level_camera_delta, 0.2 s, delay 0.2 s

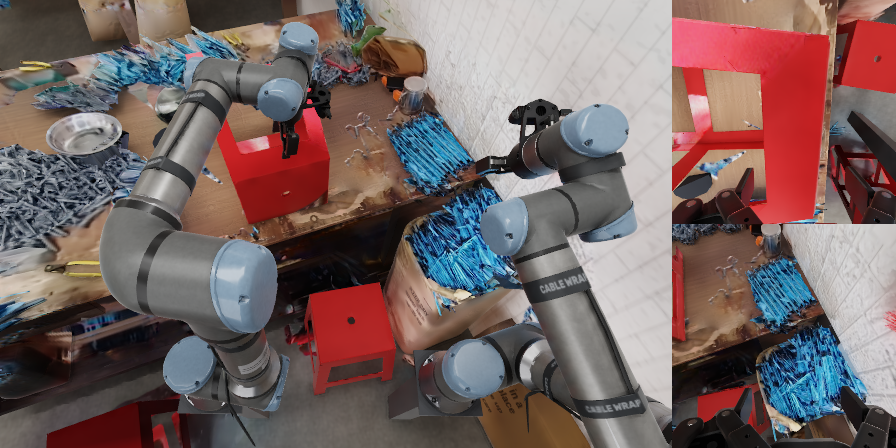R 381 647 527, 2 88 47, 100 -3 0, 87. L -130 737 682, -22 97 2, 33 9 -94, 87. Camera 1061, 2 86 51, 100 -2 0

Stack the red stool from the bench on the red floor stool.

L502507501499502501500
